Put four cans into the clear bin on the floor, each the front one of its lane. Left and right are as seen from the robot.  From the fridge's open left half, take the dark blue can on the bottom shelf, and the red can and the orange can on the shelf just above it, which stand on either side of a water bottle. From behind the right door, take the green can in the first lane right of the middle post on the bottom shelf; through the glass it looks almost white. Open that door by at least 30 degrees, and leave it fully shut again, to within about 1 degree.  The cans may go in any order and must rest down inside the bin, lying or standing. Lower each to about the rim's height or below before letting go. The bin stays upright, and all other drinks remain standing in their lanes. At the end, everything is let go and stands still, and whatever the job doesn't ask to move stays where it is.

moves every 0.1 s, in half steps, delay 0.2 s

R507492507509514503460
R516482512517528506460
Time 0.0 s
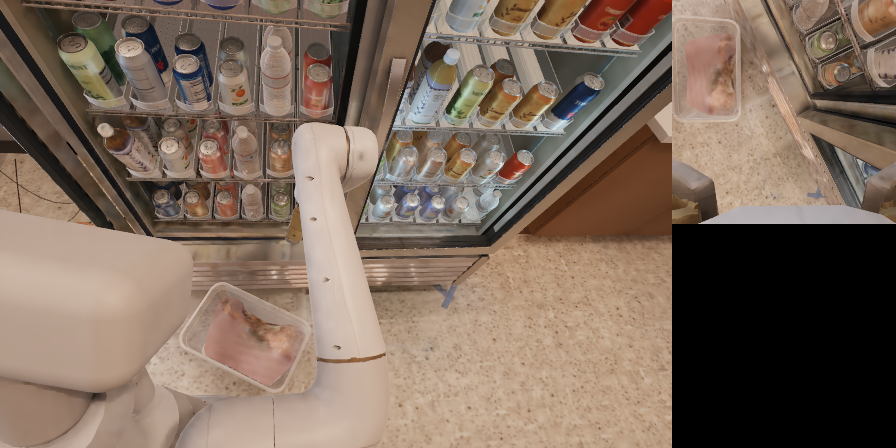C558 R503659356489595530461524411165e495621247

R522476511519534507460
R522476511519534507460
R522478511519534507460
R522478509519534507460
R522478511519534505460
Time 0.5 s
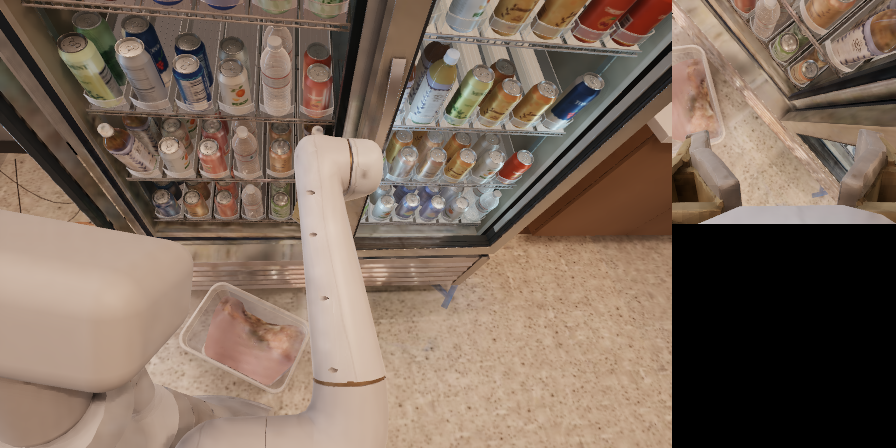C558 R507654360493589546438532428098e494620241

R522478511519534505466
R518478511519532507481
R520478509519532507494
R520478511519534507500
R520476511519534507500
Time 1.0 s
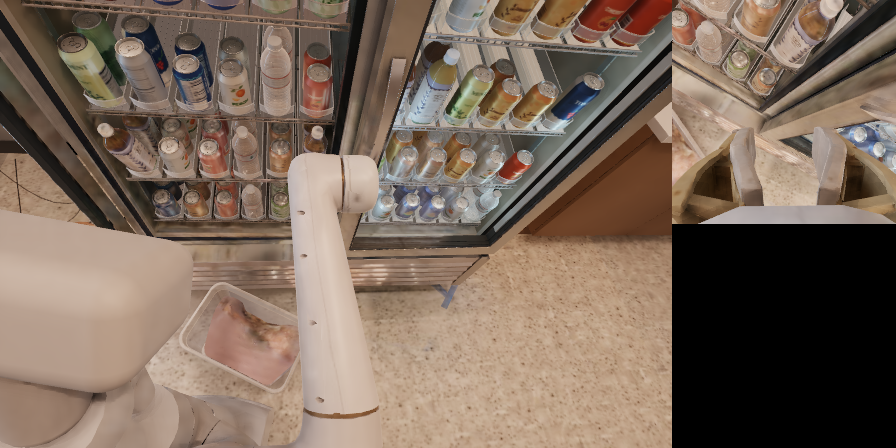C558 R513648365506578562416538461042e490620234

R518476511519532505500
R518478511519532505500
R518478511519532507500
R518478511519532507500
R518478511519532505500
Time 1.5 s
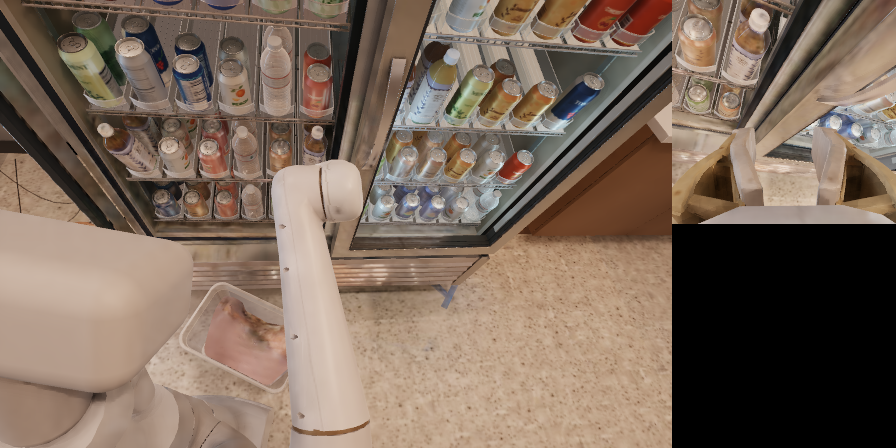C558 R519642369522567571407535496042e488619230

R516478512519532505500
R516478512519532507500
R514478514519532507500
R512480514517532508500
R513482516517530508500
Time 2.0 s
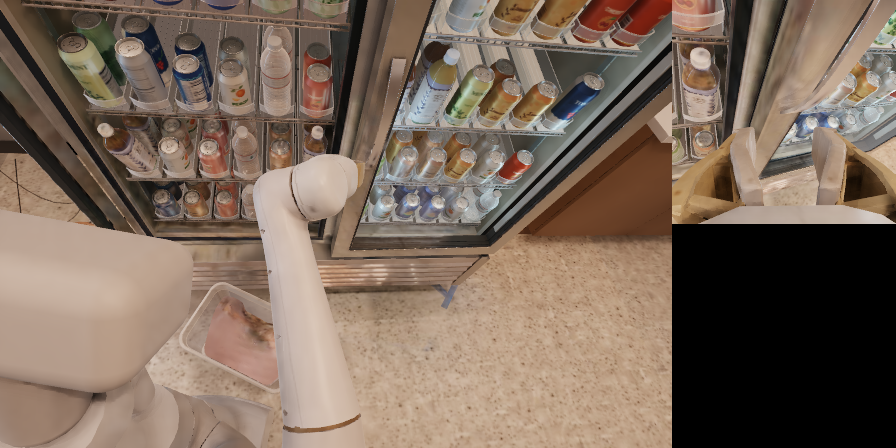C558 R525636371541556572409527531042e488619230

R515482520519530507500
R515482520519532507500
R517484522517532508500
R518484524517530508500
R527490530517530508500
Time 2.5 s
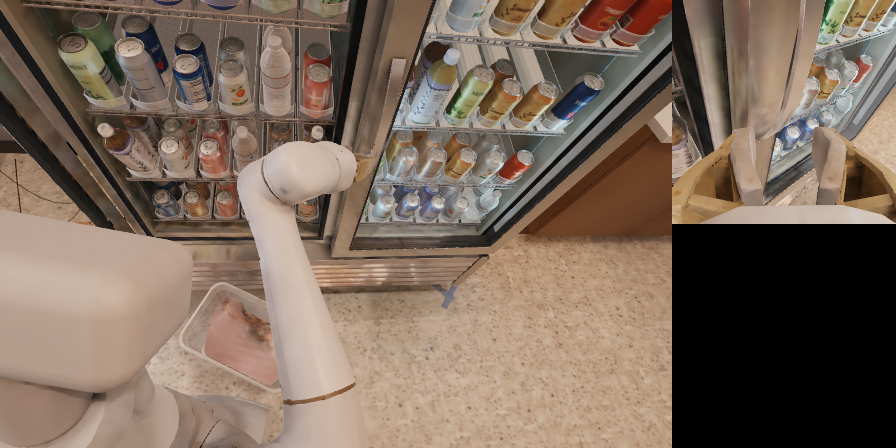C558 R530630375559547565422513561042e490620237

R532496536517530508500
R532506536511520504500
R527512530507510503500
R526510522504506501500
R514506514
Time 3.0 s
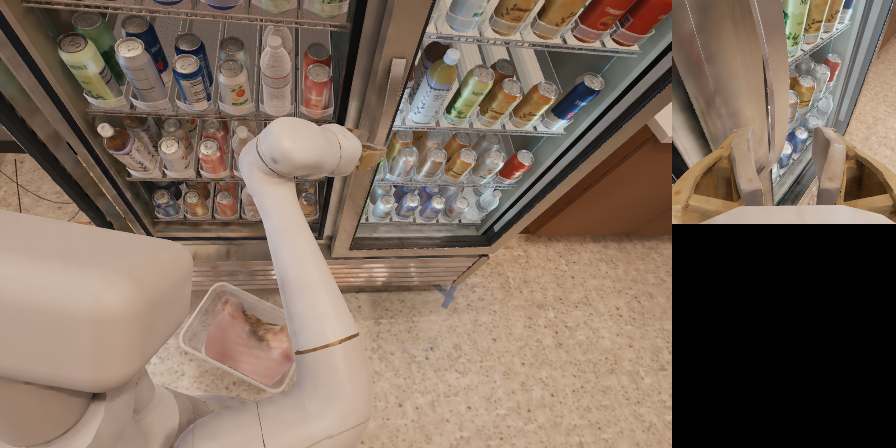C558 R538629381570543557437500577042e494621248

R510506511
R512506510
R512508512
R512506510
R509506509
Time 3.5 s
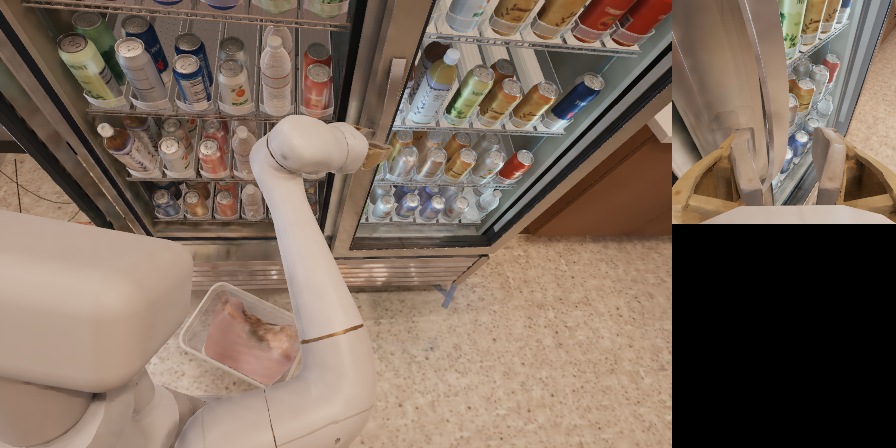C558 R541631384571542557437500578042e495621251

R509506507
R509504507
R511504506
R509502505
R505502503
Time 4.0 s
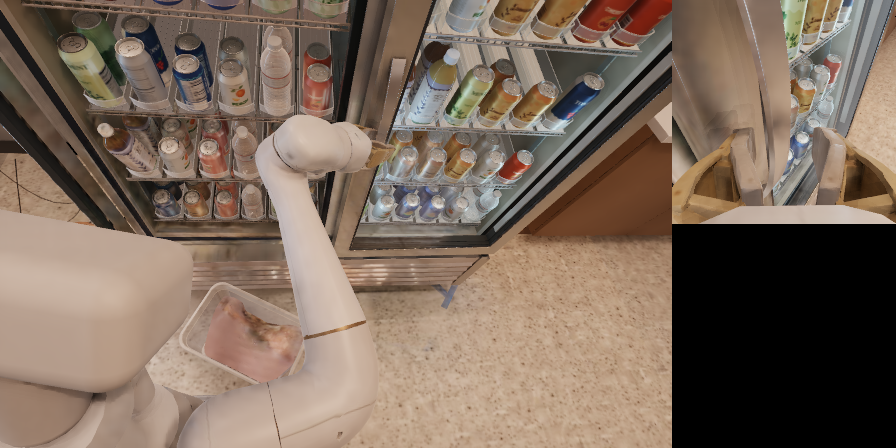C558 R543632386571542557437500578042e496621252

hold
hold
hold
R502500500500500500460
R502500498500500500460
R502500498500500500473
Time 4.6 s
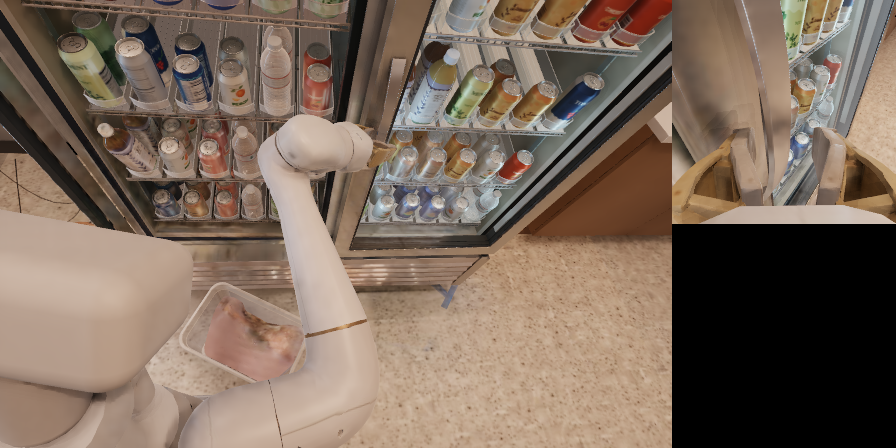C558 R544632386571542557437500578028e496622253

R505500495500502500487
R509500478500500500487
R511500464500500500487
R515500449500500498490
R516500447
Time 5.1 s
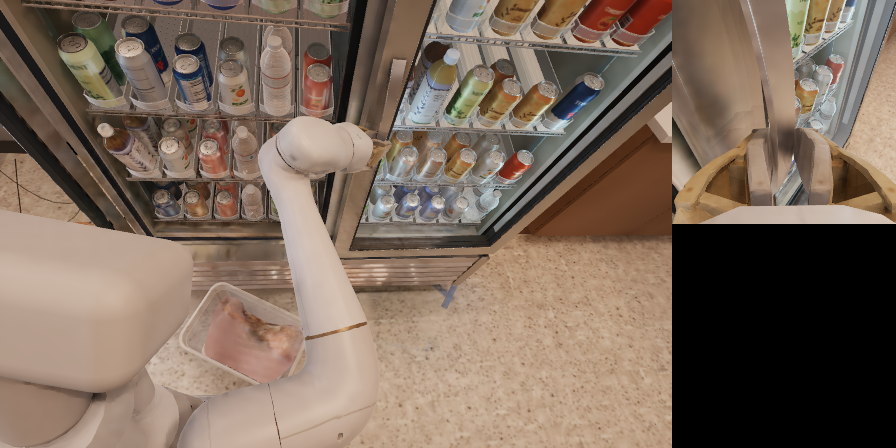C558 R544632384570542558436499577014e495621249

R519500437500498498490
R523500426502498498490
R520500442
R522500442500500498490
R523500440500496498490
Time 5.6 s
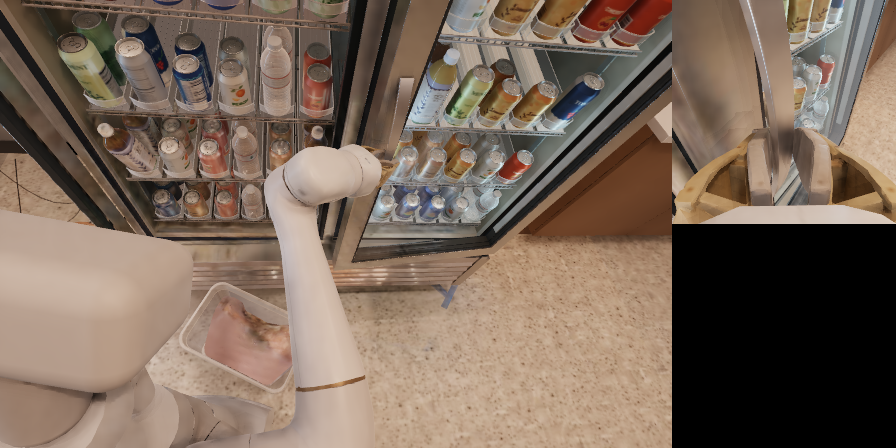C558 R547632370569541560435499576013e490620235

R521500448
R525500440500502498490
R525500440502496498490
R523500450
R528500441500502498490
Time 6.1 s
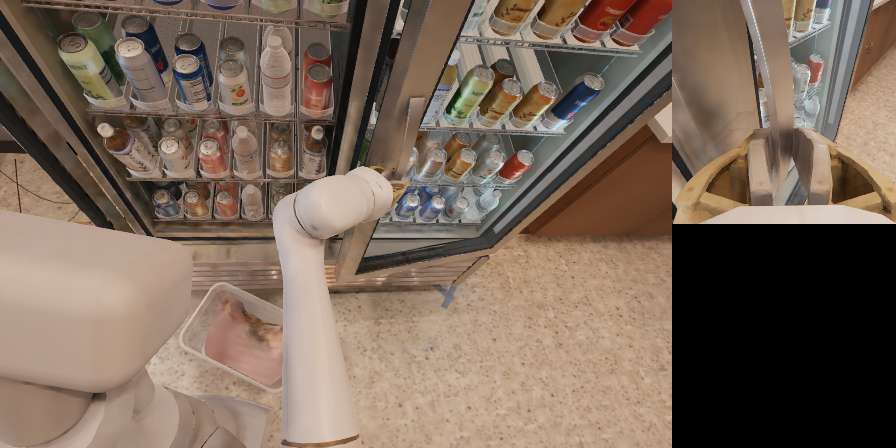C558 R551632359566539564431499572012e484619224

R529500439502498498490
R525500452
R532500443500502498490
R533500438500496498490e458498464
R527500451e466498475
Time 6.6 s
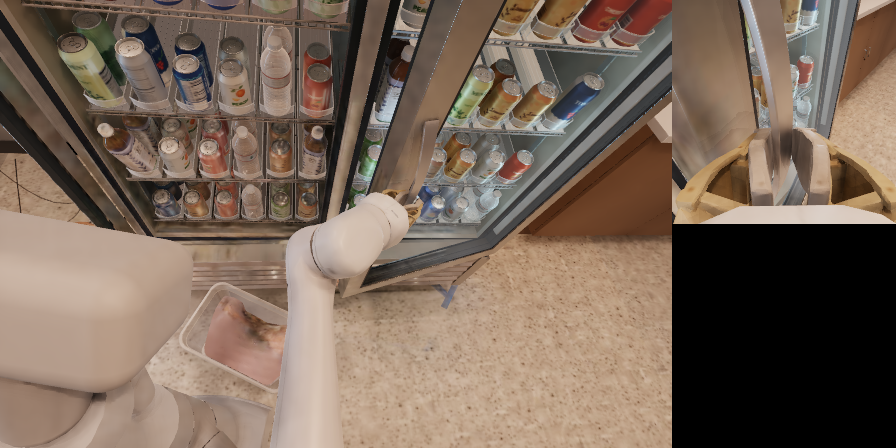C558 R556632347566538565430499572011e477619214

R534500442502502498490
R534500442
R528500457
R534500446500500498491
R540500442
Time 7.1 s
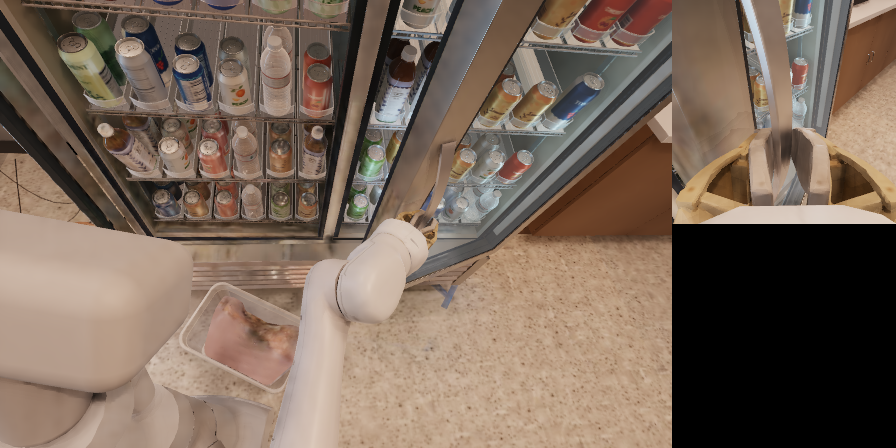C558 R562632336565537567428499570010e470619207

R532500455
R537500448502502498492
R540500443502496498492
R530500459
R537500452502500498492
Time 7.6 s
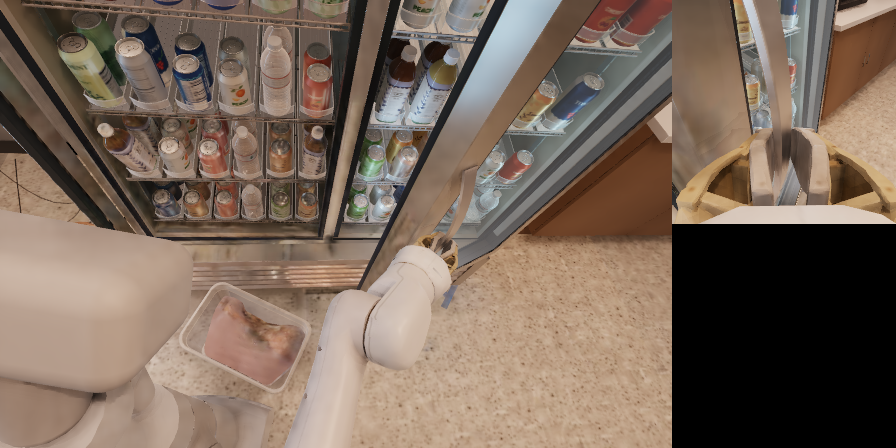C558 R568632326563535569426500567009e467620204

R539500450
R529502465
R536502458502498500493
R540500456502494498494
R530500467
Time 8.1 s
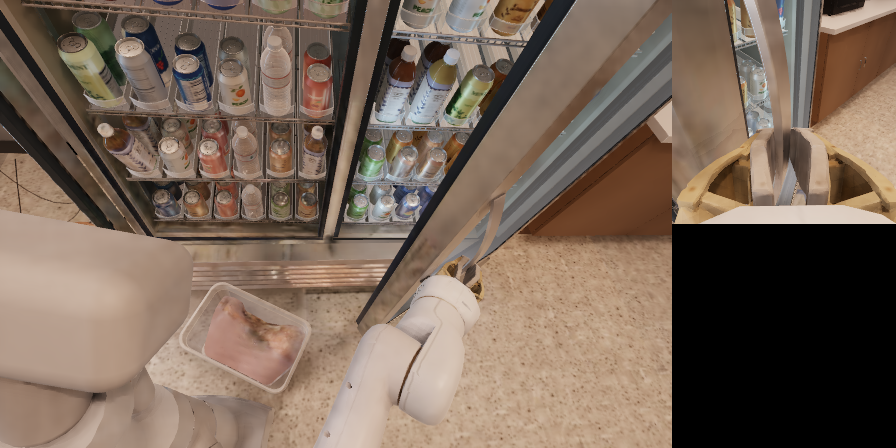C558 R577632315562534571425500566008e465620201

R533502465
R530502469502496500494
R530502471
R519502481
R514502486
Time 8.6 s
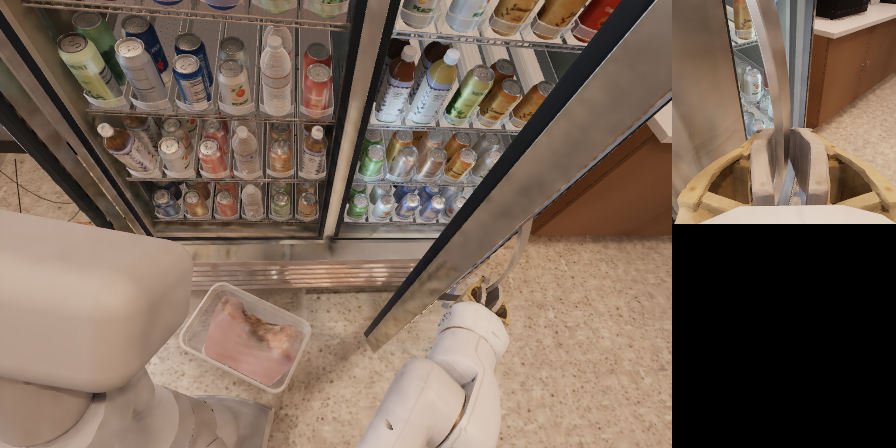C558 R586632305560532573423500564007e467621200

R511502490500496500495
R514502488
R514502488
R511502492
R507502495
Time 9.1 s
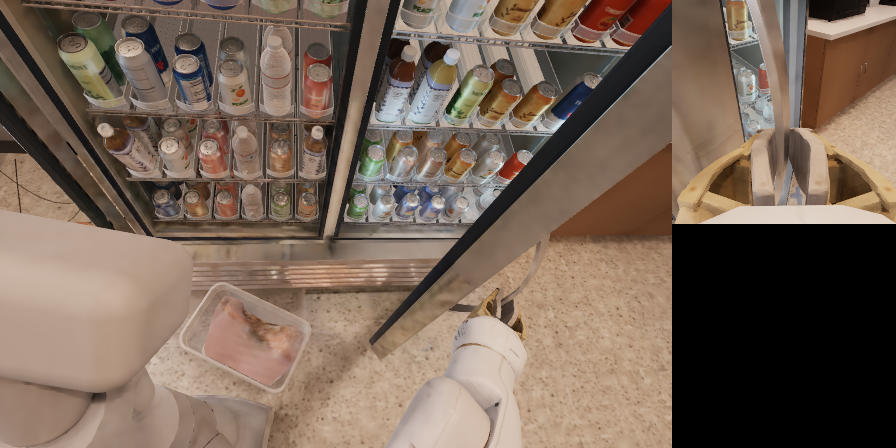C558 R589632301560532574423500563006e469622199

R507502495500498500495
R507502495
R507502495
R506502497
hold
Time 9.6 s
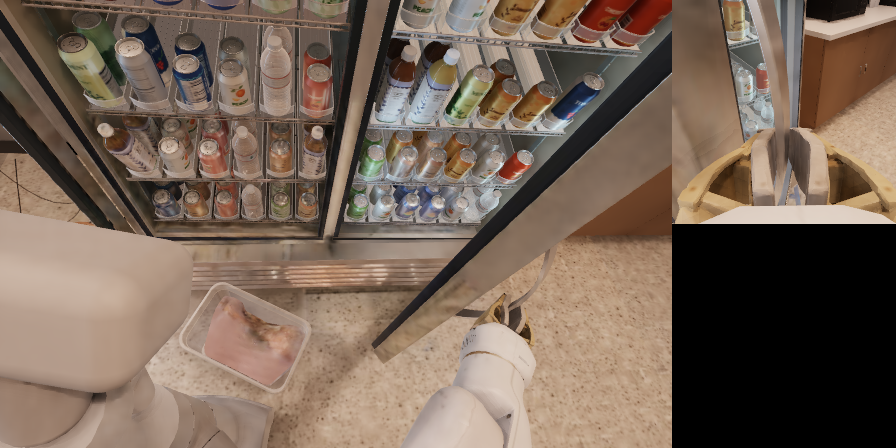C558 R592632299559531574422500563006e470622199

hold
hold
hold
R498500502500498500539
R498500500500498500539
R498500498502500500530
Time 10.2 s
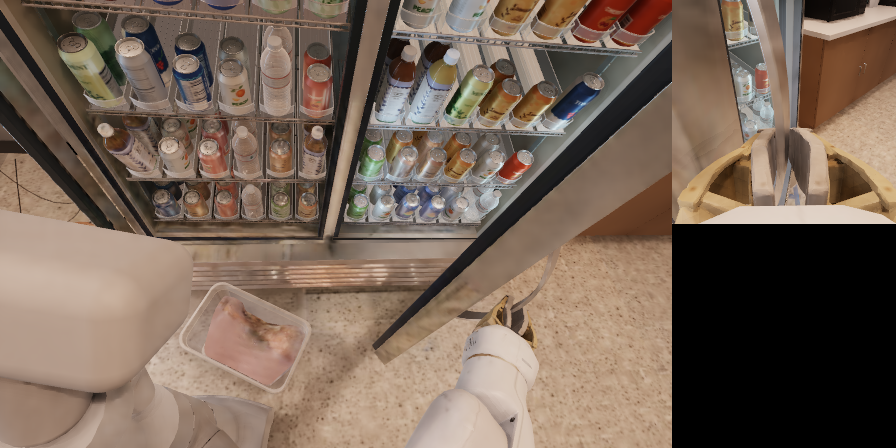C558 R592632299559532574422500562014e470622199

R497498494502500500510
R482488476
R467480456
R447480455500506502500
R434486465497510505500
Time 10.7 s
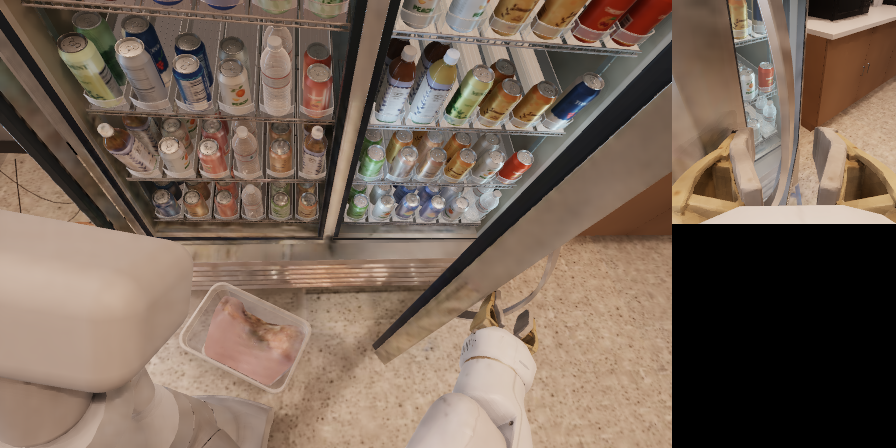C558 R589631296558531575421500561043e468623197

R455492482496506503500
R460502506496508503500
R451514527495512507500
R441520537491512507500
R443520537491514507500
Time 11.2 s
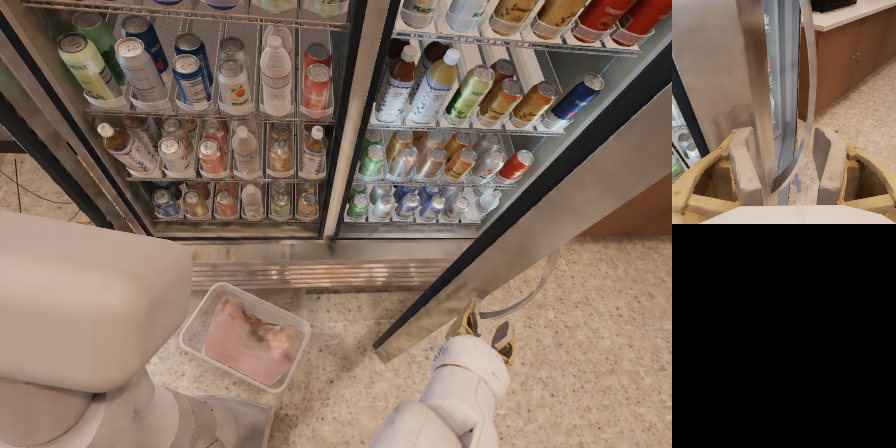C558 R576631295563536569427498568044e458623193

R441518539493514507500
R441518539493512507500
R443518539493512507500
R441516541493514507500
R442516543493512509500
